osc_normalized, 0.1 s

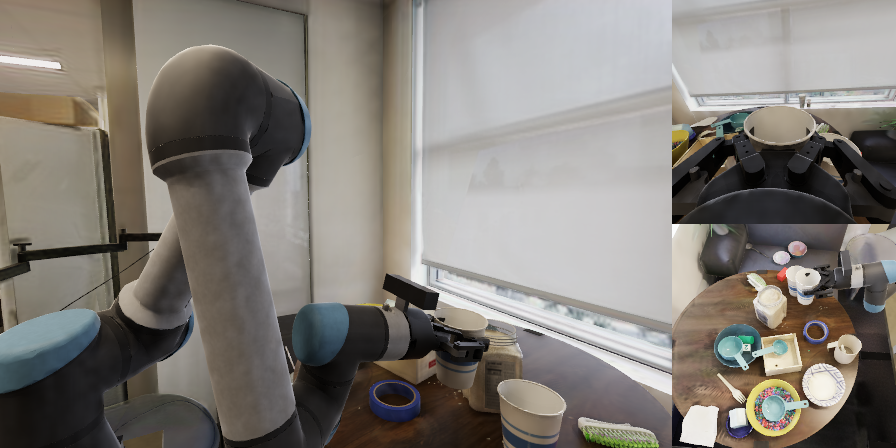R 593 -159 176, 97 6 -22, 4 -100 -8, 75. Camera 161 -549 409, 44 89 -8, 90 -44 -1

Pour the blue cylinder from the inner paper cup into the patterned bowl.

[-0.011, 0.044, 0.119, 0.073, 0.007, -0.007, -0.76]
